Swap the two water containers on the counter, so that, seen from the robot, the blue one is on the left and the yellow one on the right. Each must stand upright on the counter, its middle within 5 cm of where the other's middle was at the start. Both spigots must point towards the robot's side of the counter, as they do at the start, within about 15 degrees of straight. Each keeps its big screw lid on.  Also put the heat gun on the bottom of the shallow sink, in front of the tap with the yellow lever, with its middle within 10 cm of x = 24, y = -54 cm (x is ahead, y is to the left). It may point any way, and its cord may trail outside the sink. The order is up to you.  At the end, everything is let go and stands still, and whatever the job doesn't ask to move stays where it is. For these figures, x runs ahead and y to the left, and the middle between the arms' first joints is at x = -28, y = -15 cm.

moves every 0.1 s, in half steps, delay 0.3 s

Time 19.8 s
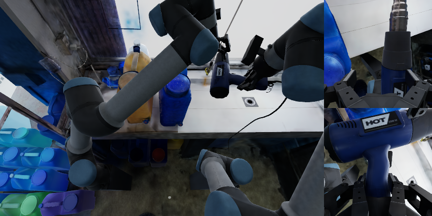C561 R580618342494597522549484585036 L541620376534594494592466480084

L307556562505488525500
L280566549502488528500
L308556539501488523500
L334548516500492521500
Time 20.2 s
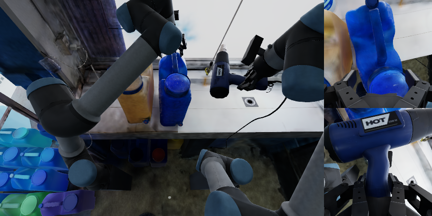C561 R580618342494597522549484585036 L503633392517599500598484488084

L352546504498494518500
L351544502498494518500
L434516496500496506500
L484500497
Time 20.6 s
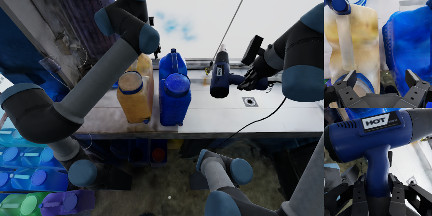C561 R580618342494597522549484585036 L473643397503600500600497493084

L499498497
L499496497
hold
L499496497
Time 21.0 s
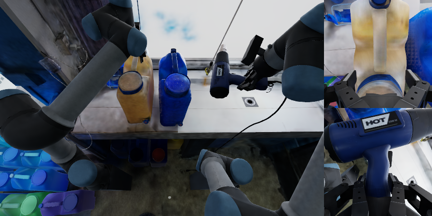C561 R580618342494597522549484585036 L465646397500600500600500495084

hold
hold
hold
hold
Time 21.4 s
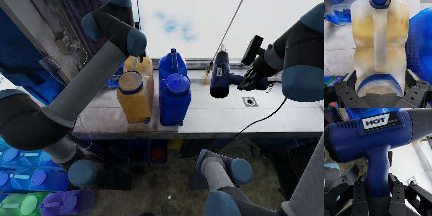C561 R580618342494597522549484585036 L465645396500600500600500495084

hold
R501506509
R508520530499500502490
R518542562499500504490
